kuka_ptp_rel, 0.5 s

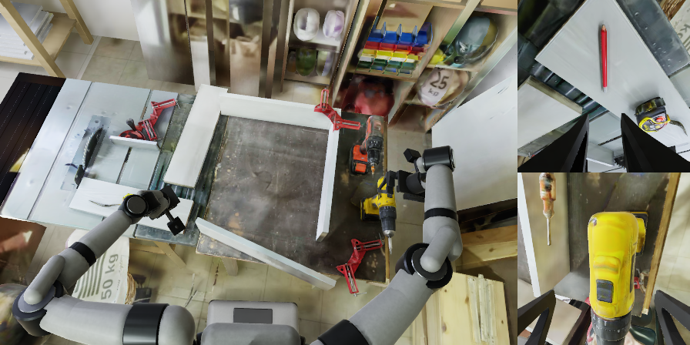R joints -81 48 -70 -44 59 77 -54, 442 -422 223, 9 29 -95, -8 -95 -30, 89. L joints -57 77 -67 -113 -40 -14 -60, 416 306 120, 23 17 -96, -62 79 -1, 28. Camera 43 -3 1172, 43 0 -90, 2 -100 2

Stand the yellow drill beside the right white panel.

R: PTP_REL {A1 0.54, A2 -1.45, A3 -4.76, A4 1.91, A5 7.97, A6 -3.69, A7 4.58}
L: GRIP(28.7)
